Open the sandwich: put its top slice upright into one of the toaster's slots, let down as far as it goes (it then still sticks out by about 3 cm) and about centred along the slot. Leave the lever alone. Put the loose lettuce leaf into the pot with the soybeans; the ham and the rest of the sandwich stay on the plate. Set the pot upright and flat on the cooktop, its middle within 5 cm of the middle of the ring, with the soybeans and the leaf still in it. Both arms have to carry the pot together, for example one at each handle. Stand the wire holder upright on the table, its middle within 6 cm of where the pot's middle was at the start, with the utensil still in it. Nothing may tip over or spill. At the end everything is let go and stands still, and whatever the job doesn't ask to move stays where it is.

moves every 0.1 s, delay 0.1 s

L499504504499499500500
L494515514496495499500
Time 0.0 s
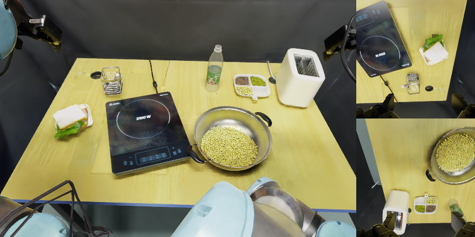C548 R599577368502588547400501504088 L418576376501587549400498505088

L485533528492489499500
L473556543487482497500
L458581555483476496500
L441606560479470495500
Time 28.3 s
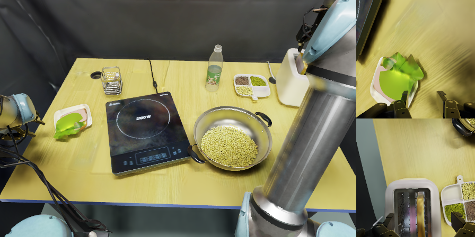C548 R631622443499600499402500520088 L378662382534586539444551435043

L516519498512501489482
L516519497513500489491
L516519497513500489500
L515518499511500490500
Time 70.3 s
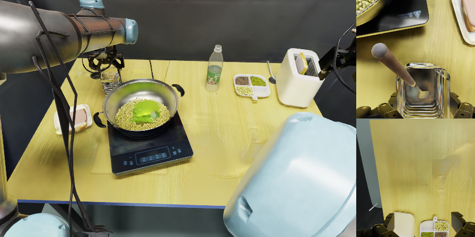C548 R610598375500597526400499503088 L427659456500600500400500491077

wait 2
L501495499
L501489499
L501483499
L500477500
L500473501
L500472501
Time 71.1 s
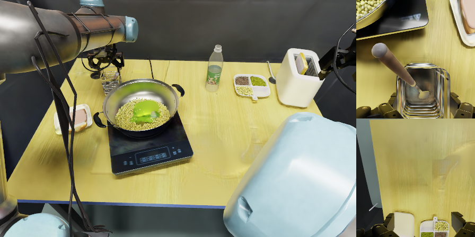C548 R610598375500597526400499503088 L428656455500600499400500491076

L500477501
L500483501
L500488501
L500492501
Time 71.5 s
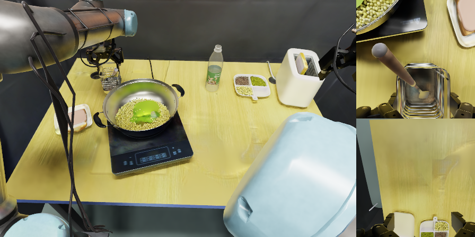C548 R610598375500597526400499503088 L428652455500600499400500491076

L500494501
L500495501
L500497501
hold
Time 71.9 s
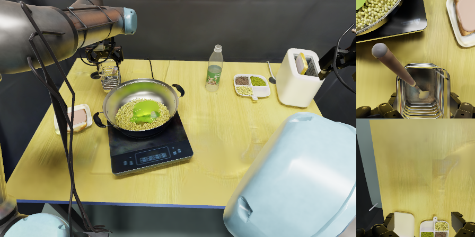C548 R609598375500597526400499503088 L428650455500600500400500491076

hold
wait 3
L514499505
L551493518500503500490
L602484530500506500490
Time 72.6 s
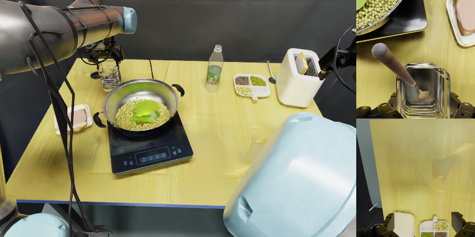C548 R609598375500597526400499503088 L429649456500600500400500491076

L596487527499505500490
L635481529500507500490
L605486520499506500490
L633482516500507500490
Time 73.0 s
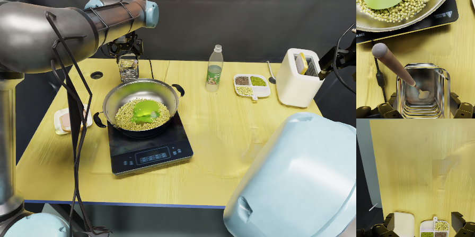C548 R609598375500597526400499503088 L459645464500600500400500497076

L602487509500505500490
L615485504500506500490
L601488499500505500490
L576491498499504500490
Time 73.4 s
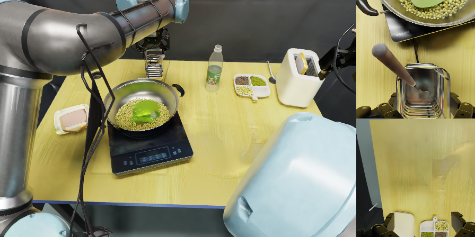C548 R609598375500597526400499503088 L485641466500600500400500502076

L551495497
L528498498
L514500498
L507501499
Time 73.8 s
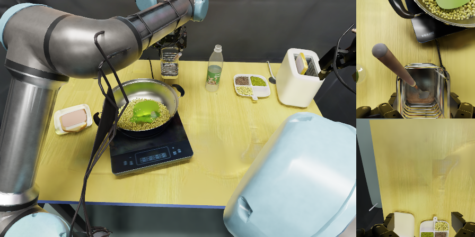C548 R609598375500597526400499503088 L494639466500600500400500504076

L503502499
L502502499
hold
hold
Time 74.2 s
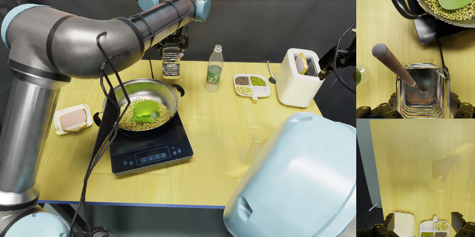C548 R609598375500597526400499503088 L495640466500600499400500504076

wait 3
L506501495
L527502479500502500490
L556504454501504500490
L586506424501506500490
L575504432501506500490
